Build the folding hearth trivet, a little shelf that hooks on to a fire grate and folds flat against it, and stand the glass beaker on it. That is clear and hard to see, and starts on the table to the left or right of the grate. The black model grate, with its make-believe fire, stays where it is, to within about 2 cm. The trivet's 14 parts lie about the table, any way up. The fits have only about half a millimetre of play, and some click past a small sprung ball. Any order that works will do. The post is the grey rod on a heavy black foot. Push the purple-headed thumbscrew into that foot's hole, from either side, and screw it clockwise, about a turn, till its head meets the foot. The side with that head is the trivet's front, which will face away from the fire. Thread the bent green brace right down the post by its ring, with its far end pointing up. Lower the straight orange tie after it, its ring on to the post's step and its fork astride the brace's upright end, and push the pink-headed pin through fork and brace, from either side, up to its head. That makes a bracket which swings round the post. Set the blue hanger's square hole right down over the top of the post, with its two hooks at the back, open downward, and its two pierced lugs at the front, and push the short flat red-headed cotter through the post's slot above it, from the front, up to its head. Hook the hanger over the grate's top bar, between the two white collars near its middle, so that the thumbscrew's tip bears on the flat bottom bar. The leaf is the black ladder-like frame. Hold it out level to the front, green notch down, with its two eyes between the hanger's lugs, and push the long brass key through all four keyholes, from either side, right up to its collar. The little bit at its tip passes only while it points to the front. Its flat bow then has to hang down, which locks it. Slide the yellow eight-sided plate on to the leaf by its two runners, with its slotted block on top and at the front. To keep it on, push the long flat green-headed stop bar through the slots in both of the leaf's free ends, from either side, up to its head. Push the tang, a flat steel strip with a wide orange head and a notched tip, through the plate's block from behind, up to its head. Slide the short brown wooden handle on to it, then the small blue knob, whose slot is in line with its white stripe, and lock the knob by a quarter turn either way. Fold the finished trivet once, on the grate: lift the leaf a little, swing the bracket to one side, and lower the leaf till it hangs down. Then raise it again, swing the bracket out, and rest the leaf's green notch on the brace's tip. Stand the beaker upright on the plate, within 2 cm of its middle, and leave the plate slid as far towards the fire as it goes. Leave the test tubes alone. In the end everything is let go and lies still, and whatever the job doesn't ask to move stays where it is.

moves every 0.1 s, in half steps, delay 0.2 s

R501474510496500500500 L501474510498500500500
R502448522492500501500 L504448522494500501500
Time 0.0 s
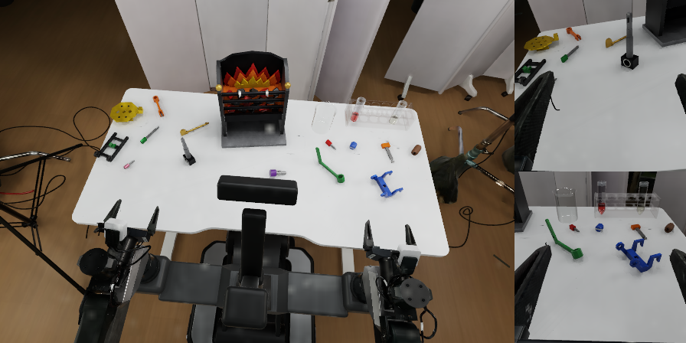C560 R588681316510498599599501490094 L425682330514503599598512485094

R501436536488500501500 L505434536492500501500
R502438546486500501500 L504436542492500501500
R506440564486500501500 L505436562490502501500
R505440578486500501500 L507430578490502501500
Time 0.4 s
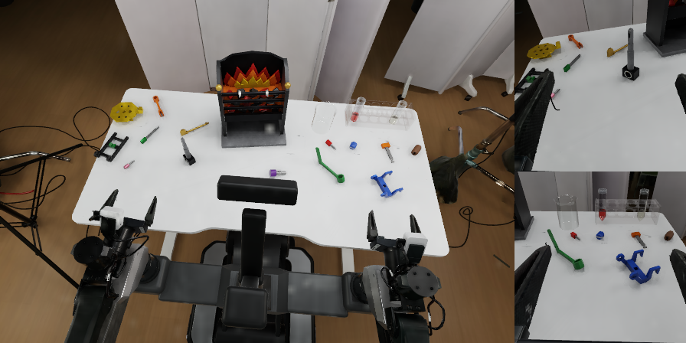C560 R589667323511504599599501489094 L425669337514506599598512485094

R507454580486500501500 L505446576490500501500
R505464576490498501500 L504460566494500503500
R512470569494500503500 L503468558
R506484544 L503480536
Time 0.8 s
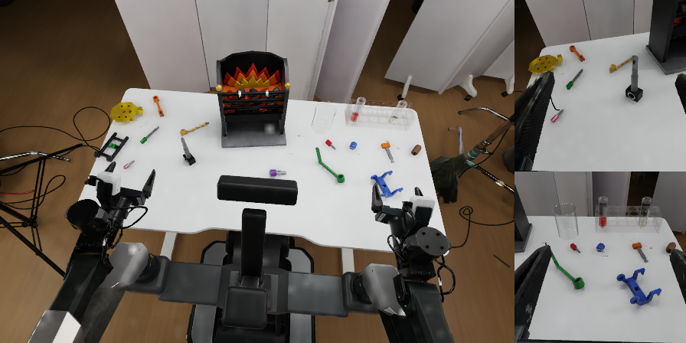C560 R590658336510510599599501490094 L426660349514510599598512485094

R510506545490502501500 L500498540494498499500
R509522557484500501500 L499506552490496497500
R513530573478498502500 L498514566483494493500
R508524549484500501500 L500510544488498495500
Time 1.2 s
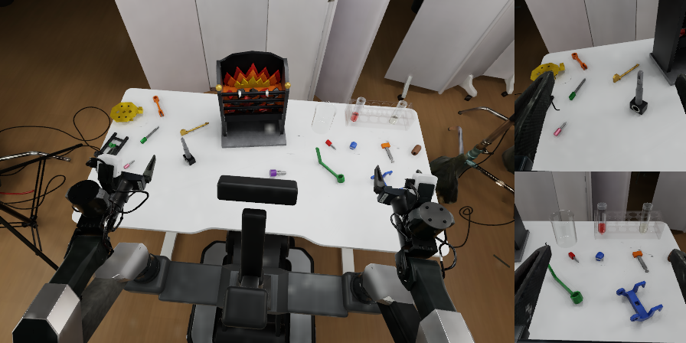C560 R591657346510514598599501490094 L426657357512513598598512486094

R500530542486500499500 L504518540488498495500
R486542545484496499500 L502528546485496493500
R479556556478494502500 L505540556479496492500
R458550542484492501490 L504538546481496494500
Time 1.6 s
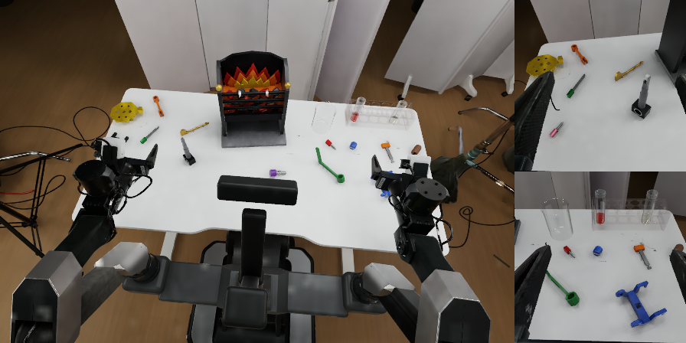C560 R591664357509526596600500491094 L425661368509522597599506489094

R436536526492488501490 L505530534486496495500
R421530515496484500494 L504528528488496495500
R442524507498488500500 L506518520492500495500
R442526507496488500492 L505510510
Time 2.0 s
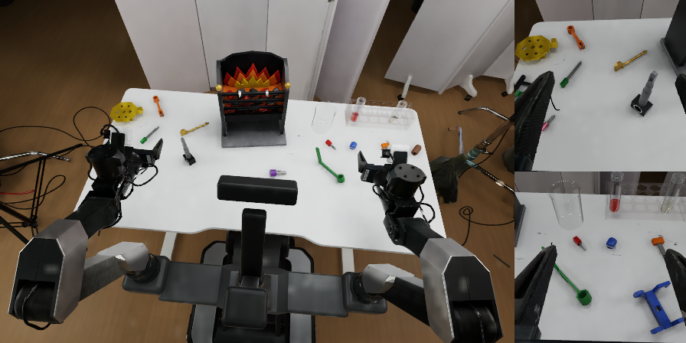C560 R583669363504530595600501495085 L425666373507530595600502492094

R434526508498490500492 L502502502
R421530511498486498495
R442526507496488498500
R444524507498490500491
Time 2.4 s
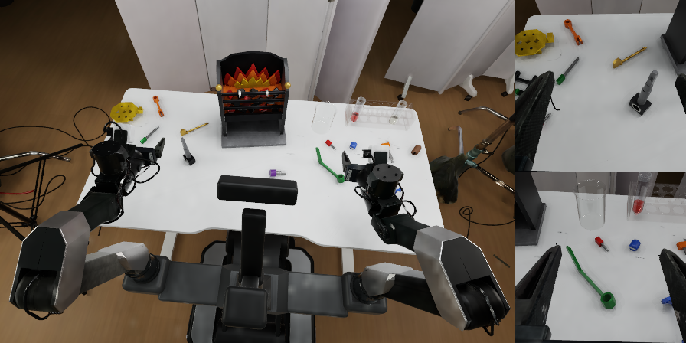C560 R571672365498529596600501502077 L426668375508533594600501491094

R435520510500490500492
R419526513498486498495
R445522509498490498500
R445518509500490500491
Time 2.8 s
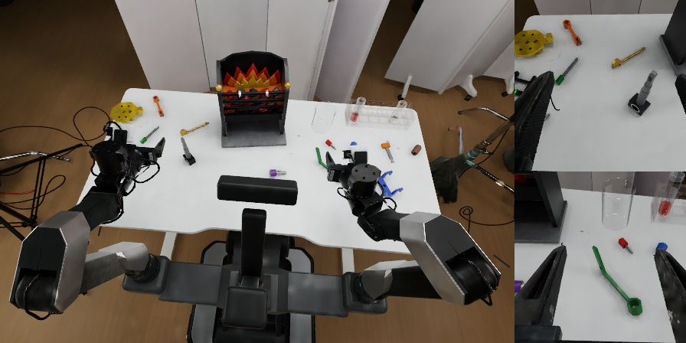C560 R560676367492530595600501508069 L426668375508532594600501491094

R437520510500490500492
R421524511500486500495
R444520507498490500500
R447518509498490500492
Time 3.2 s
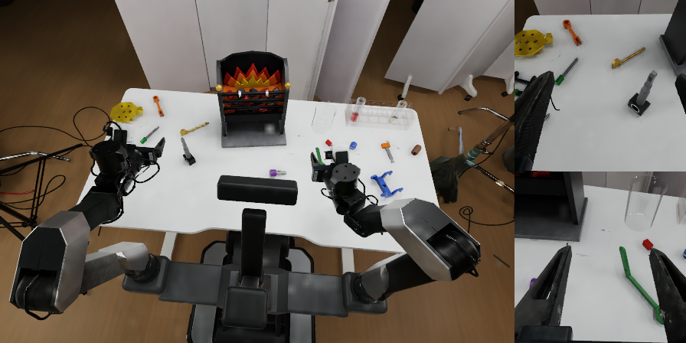C560 R548679369486529595599501514061 L426668375508532594600501491094

R437520512500490500492
R423522513502488500495
R444524507498492498500
R446520507498492498491
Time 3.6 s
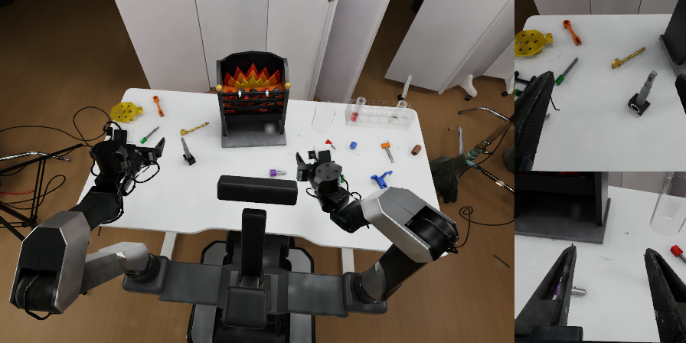C560 R537682372480528594598501521053 L426668375508532594600501491094

R437518510500490500492
R423520513502488500495
R446520507500492498500
R446518507500490498491
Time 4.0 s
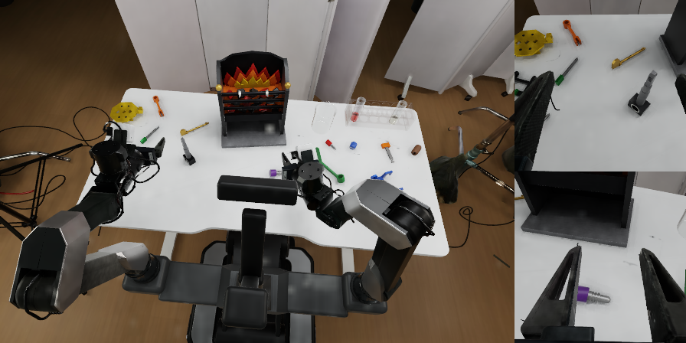C560 R526685374474528592596501526045 L426668375508532594600501491094

R437520510500488500492
R423520511500486500500
R444522505500490498500
R444520505500492498495
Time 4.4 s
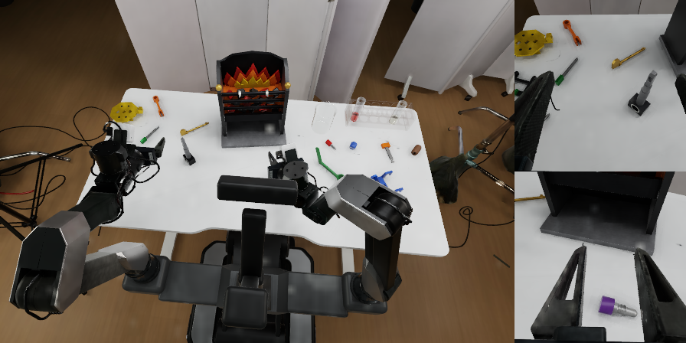C560 R513689377468528591594501533037 L426668375508532594600501491094

R435520510500490498495
R421524511500488498500
R446522505500492498500
R446520505500490500500
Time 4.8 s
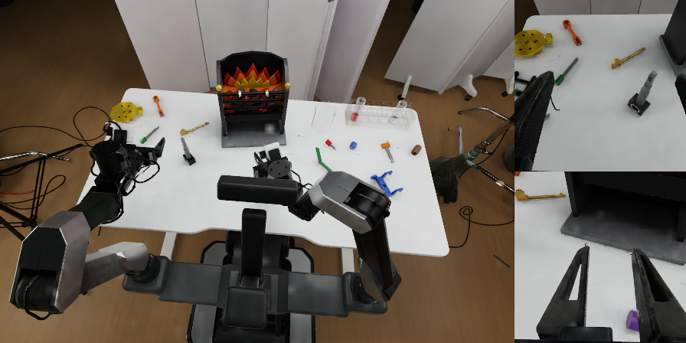C560 R503691379463527589593501538032 L426668375508532594600501491094

R436520508500488500500
R423524511500488500500
R446520505500492498500
R446520505500492498500
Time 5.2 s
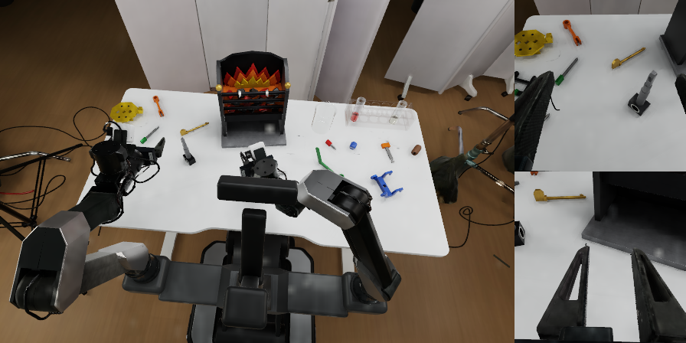C560 R492695381458526587590501544032 L426668375508532594600501491094

R436520508500490498500
R420520509500486500500
R446522505500490498500
R448520507500492500500
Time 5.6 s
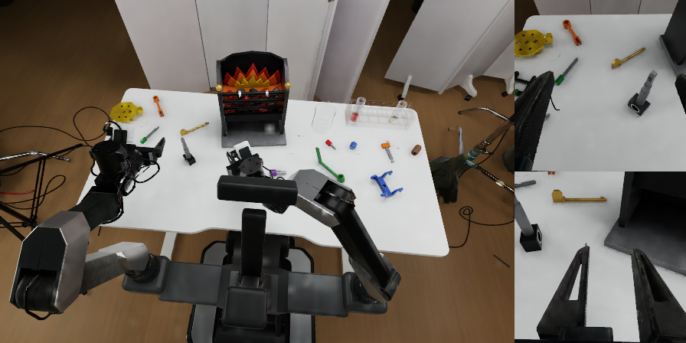C560 R479698383452526584587500550032 L426668375508532594600501491094

R436520508500490500500
R422522509500488500500
R446522503500492498500
R446520505500492498500
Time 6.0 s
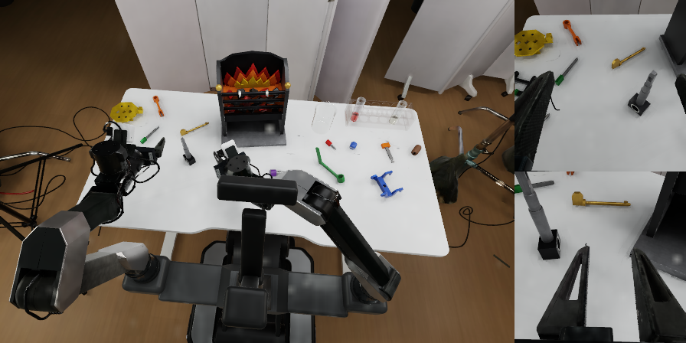C560 R469701386447526581584501554032 L426668375508532594600501491094

R440518505500490500500
R436516506502490500500
R448522503500492498500
R466514499500494500500
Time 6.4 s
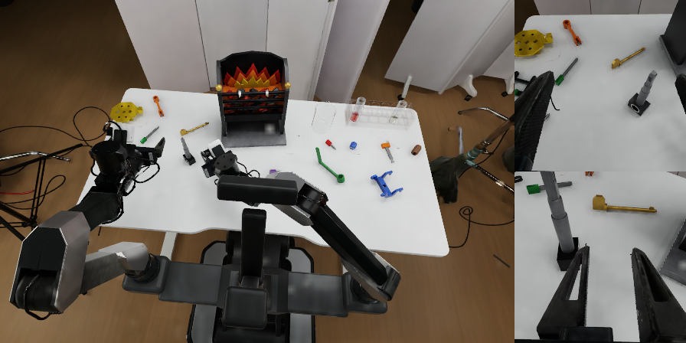C560 R459704388443525578581500559032 L426668375508532594600501491094

R472508498500494500500
R472508500
R472510500500496500500
R476512498
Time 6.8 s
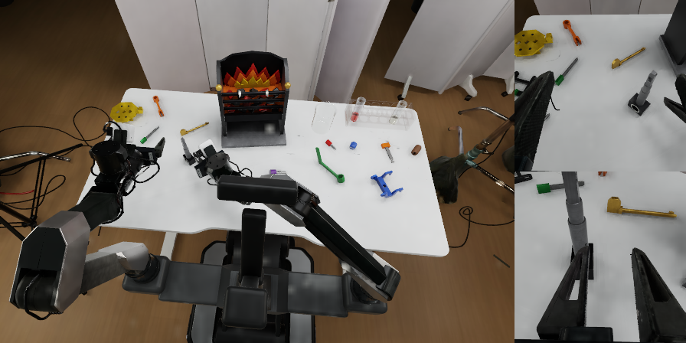C560 R453705389441525577579500561032 L426668375508532594600501491094

R480510496500496498500
R482508496
R482506496500496500500
R480508496
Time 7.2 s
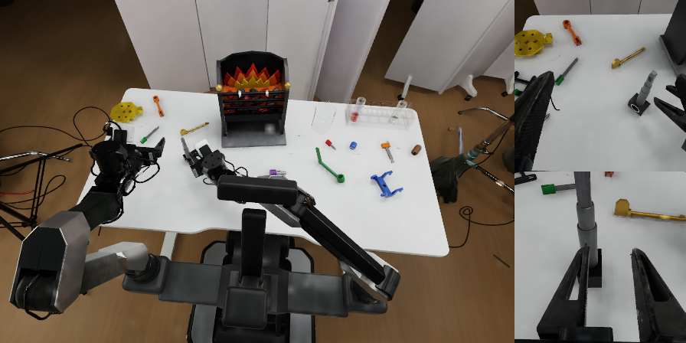C560 R450706389440525576578500562032 L426668375508532594600501491094

R486508495
R492506495
R495504494
R495502494
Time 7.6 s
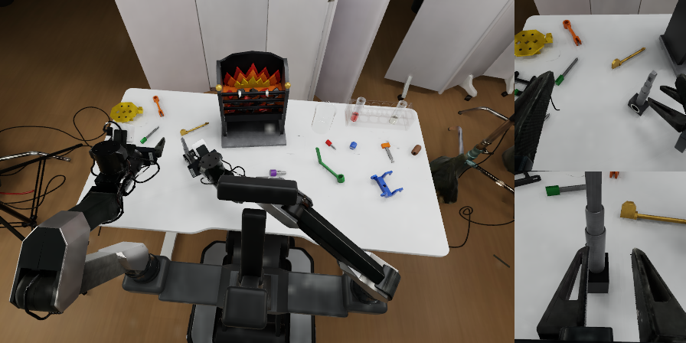C560 R448707390439525575578500563032 L426668375508532594600501491094

R495504494
R495504494
R498504496
hold
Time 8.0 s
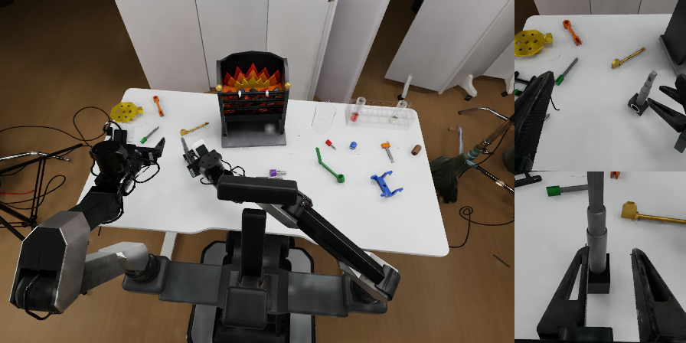C560 R448707389439525575577500563032 L426668375508532594600501491094

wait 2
R488504503498498498500
R478508506496496498500
R477508508
R484506505
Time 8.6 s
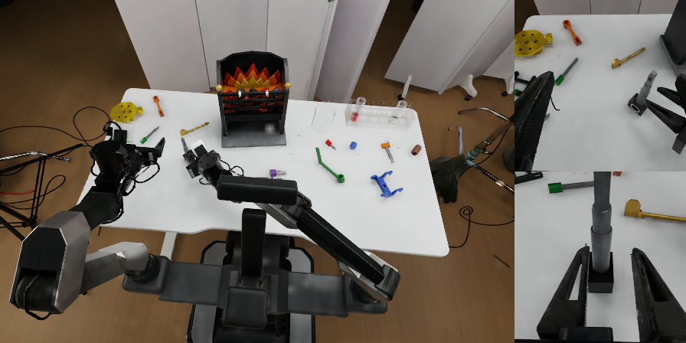C560 R445708390438527574576500564032 L426668375508532594600501491094

R491504507
R493502511
R493502513
R493504515
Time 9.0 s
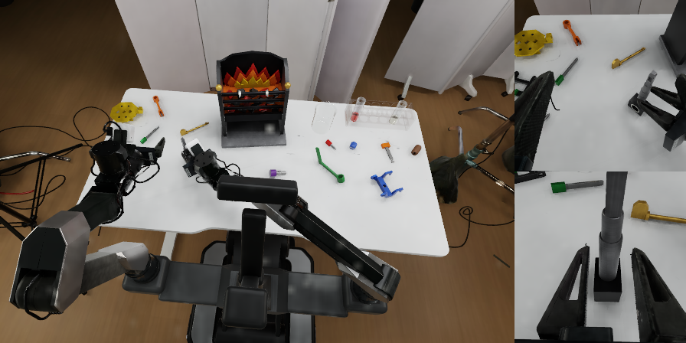C560 R443709391437527573576500565032 L426668375508532594600501491094

R493504517
R497504512
R503502510
R505500506
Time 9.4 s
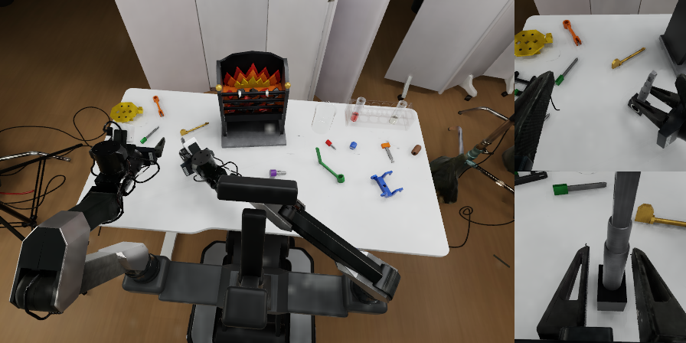C560 R442710392437527573576500565032 L426668375508532594600501491094

R503498506498500500468
R502498504498500500468
R503496506500500502482
R504498504500502500484
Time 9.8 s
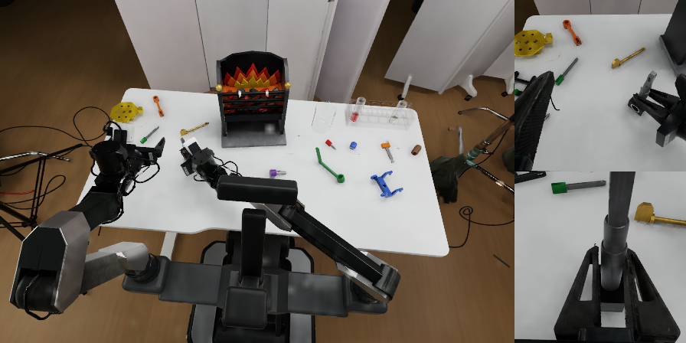C560 R442710393437528573576500565017 L426668375508532594600501491094

R502496504500500500484
R502502502500500500484
hold
hold
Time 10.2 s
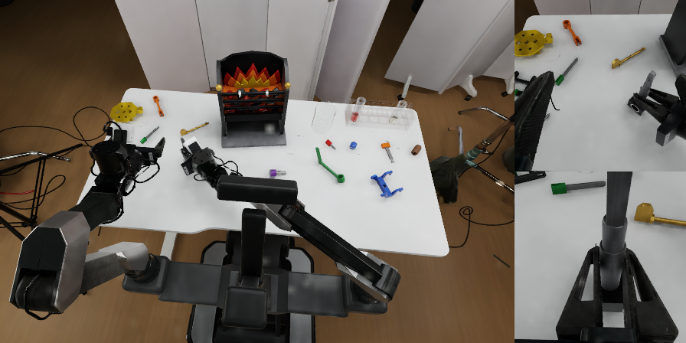C560 R442710393437527572575501566017 L426668375508532594600501491094

hold
hold
L523502512500510502494
L546506522498522502494
L565510528496530504487
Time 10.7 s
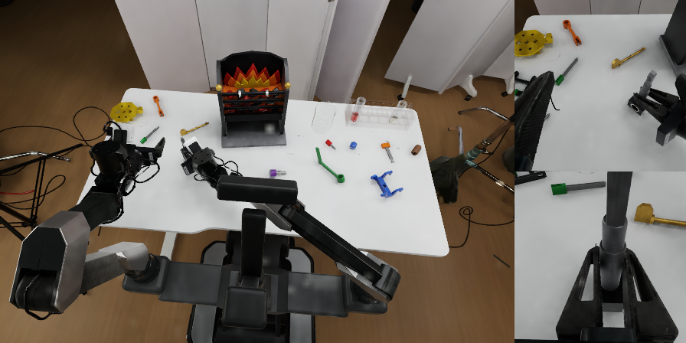C560 R442710393437527572575501566017 L427668375509532594599501490092

L571512530496532504490
L560510525498526502494
L558514523498526502490
L566516522498528502490
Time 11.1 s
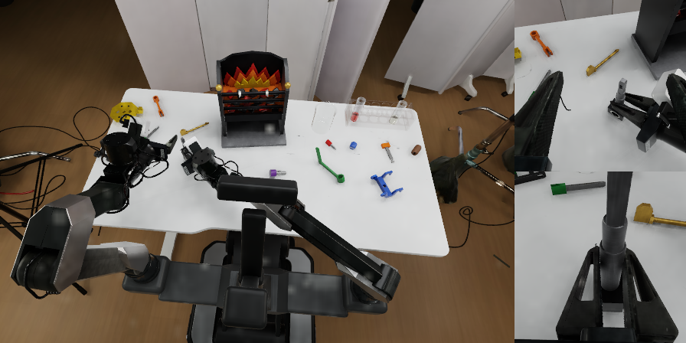C560 R442710393437527573575501566017 L439669380527534590596502471080

L562518521496526502495
L564520518496526502490
L568522520498528502490
L566522516498526502494
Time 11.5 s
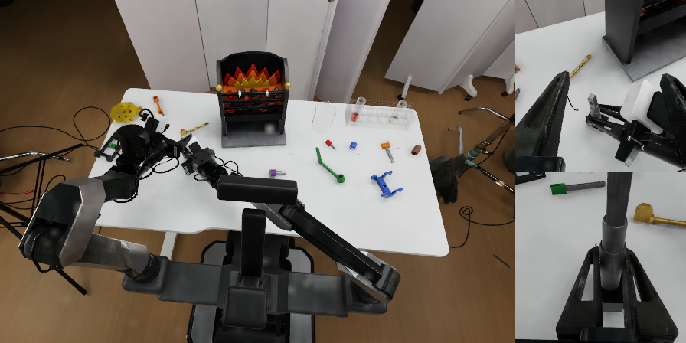C560 R442710393437527573576501566017 L450672384542535584589502454067

L566526514498526502490
L571528512498528502491
L547522508498518500495
L518512502498508500500
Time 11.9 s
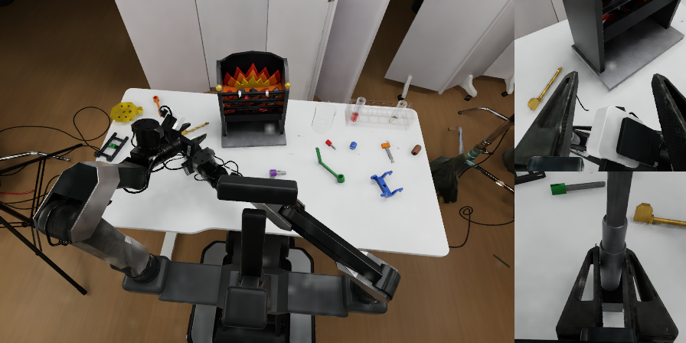C560 R442710393437527573576501566017 L463676387556536574579503439053

hold
hold
hold
hold
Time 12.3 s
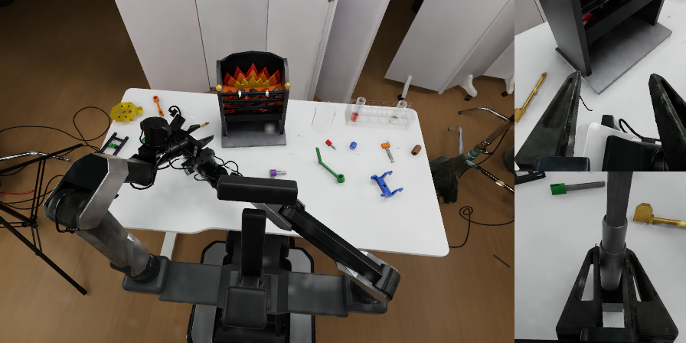C560 R442710393437527573576501565017 L465678388559537572577502436053

L502478500502500502486
L502456500502500502486
L500428500504500500493
L500418500
L498424500
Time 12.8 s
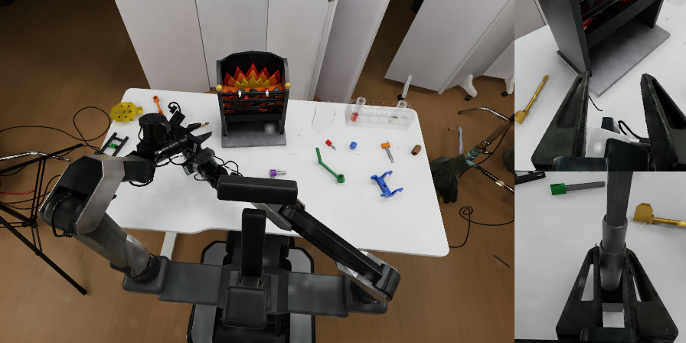C560 R442710393437527573576501565017 L466670387559538572577503436040

L498436500
L498466500
L498486502
hold
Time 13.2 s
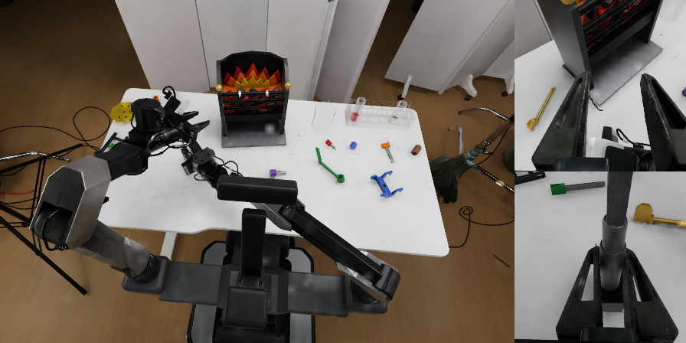C560 R442710393437527573576501565017 L466659387559536572577503436040

L498502500
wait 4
R514478501498500504490
R528458503497502508490
R553454507493504513490
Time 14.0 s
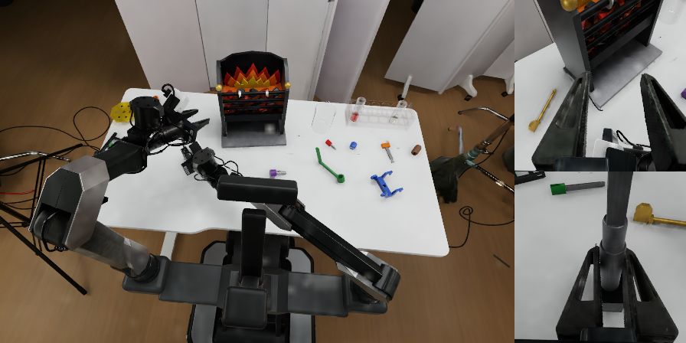C560 R443710393437527573576501565017 L466660387559537572577503436040

R565450508494504519490
R569448510494502519490
R567448510496502520490
R567448510496504520490
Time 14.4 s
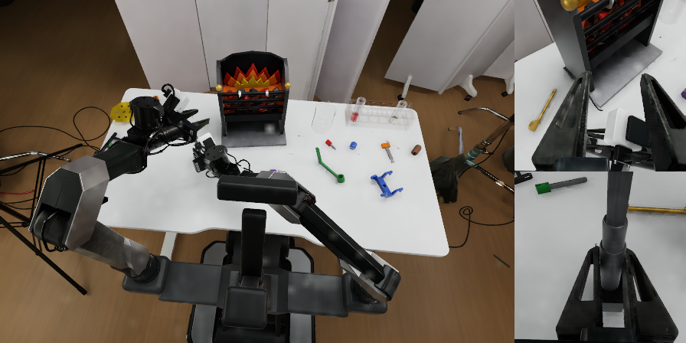C560 R457707395437529572577513562017 L466660387559537572577503436040

R569450508496504520490
R569450508496502520490 L512518497498506500500
R569450508496502522490 L524534496498510500500
R569450510496504520490 L534544493498514500500
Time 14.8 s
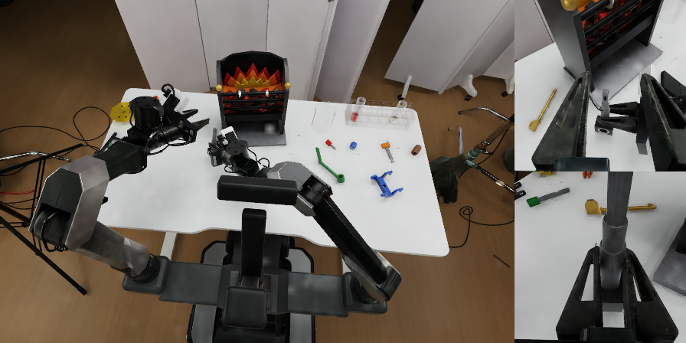C560 R469703396436526572577524559017 L466660387559536572576504436040

R569452510496504520490 L543558488496518500500
R569450508496502520490 L547560488498522498500
R569450510496502520490 L549566486498522498500
R571450510496504520490 L549566488496522500500
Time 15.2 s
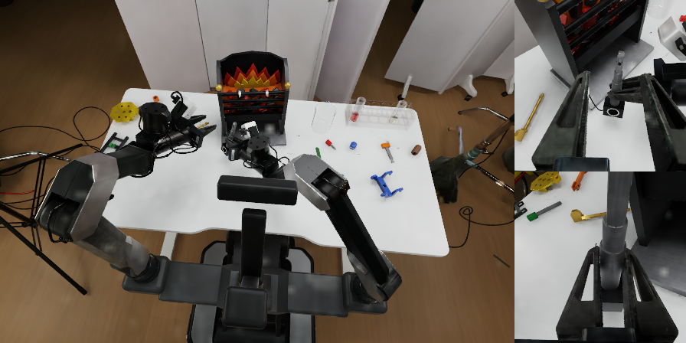C560 R483698398435524572575537555017 L473668386567536565569503428040

R569450510498504520490 L551566485496524500500
R569452510498504520490 L549564486498522500500
R569454510496504520490 L549566486498522500500
R571454510496504518490 L549566484496522500500
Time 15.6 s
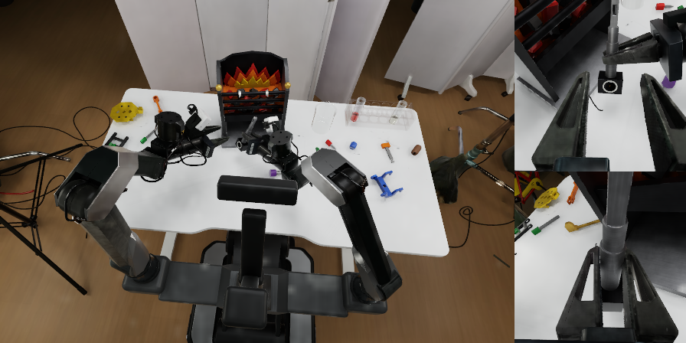C560 R499693400435521573571550549017 L483681384576535554557503418040

R571452510498504518490 L549566486496522500500
R561454509500504518490 L551566485498524500500
R553458509501502516490 L553566487498524498500
R543462506501500514490 L549562488498522498500
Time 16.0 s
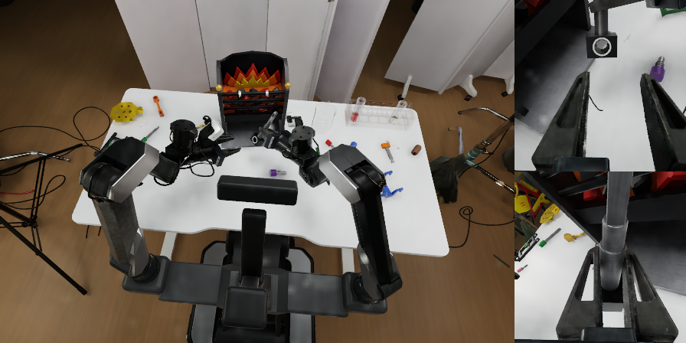C560 R511689402436519574568559543017 L490691383583535544546503411040

R524468504503500508490 L549562486498522500500
R506472499504500504490 L551562485500522500500
R494478497506498503490 L549560486500522498500
R492480497506498503490 L547560486498522500500
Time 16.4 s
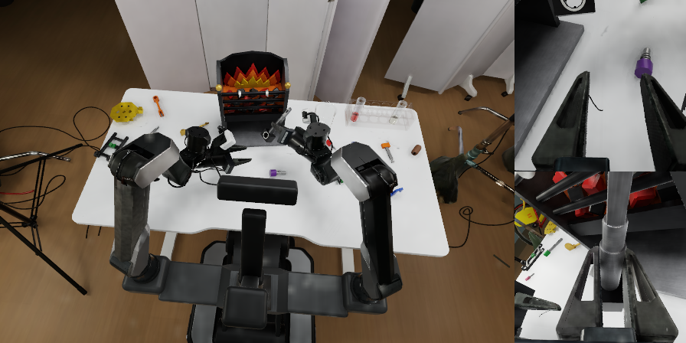C560 R518687403436518575566563541017 L499702381588535532533502406040

R492480497506498503490 L543554488498520500500
R490482497504496504490 L539546488498518498500
R492484499 L531538489500514498500
R496486500 L521524492500508500500
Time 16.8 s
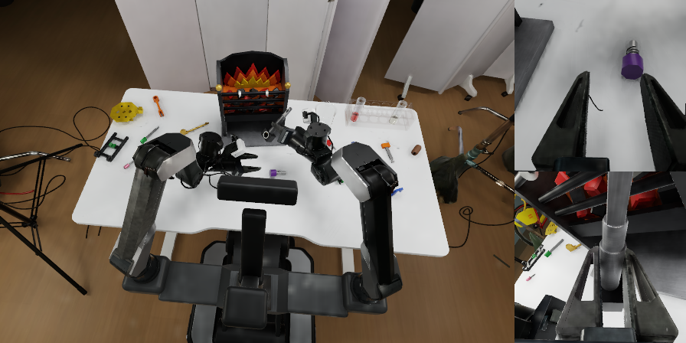C560 R517686403435517575565563542017 L507713379592535519520501402040

R498490500 L519518492500508500500
R498494500 L519516492500508500500
L517516492500508498500
L515518491498508500500
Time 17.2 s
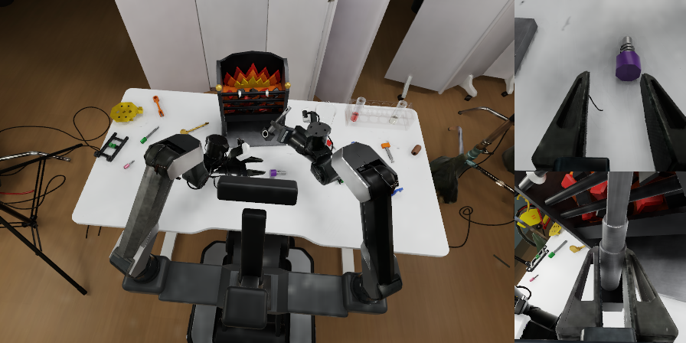C560 R517685403435515575564563543017 L510716379592535516517502401040

L513516493500508500500
L513512493500508500500
L513514493498506500500
L511512493
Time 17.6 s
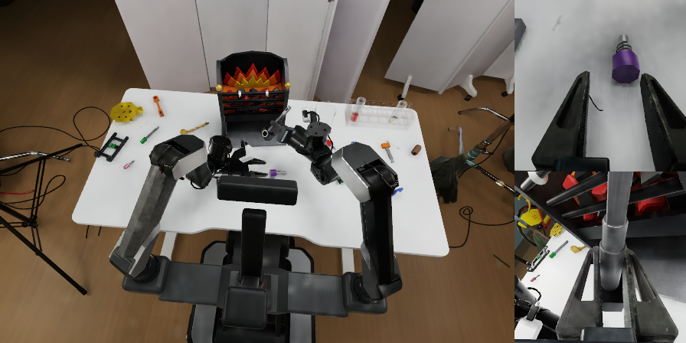C560 R517685403435515574564563543017 L512719378593535513513502401040

L509508493
L505504493
L503500494
L503500494
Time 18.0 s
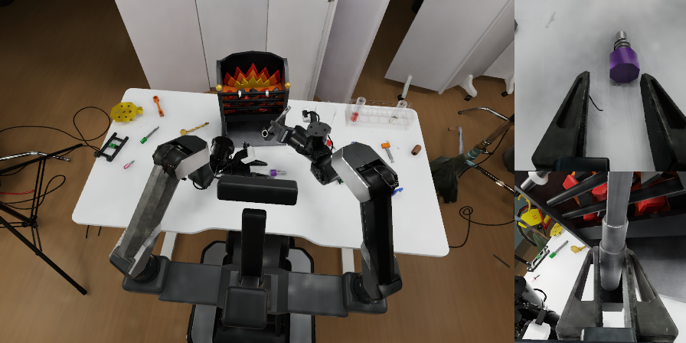C560 R517685403435515574564563543017 L513720378593535511512502401040

L503500494
L504500496
L504500496
hold
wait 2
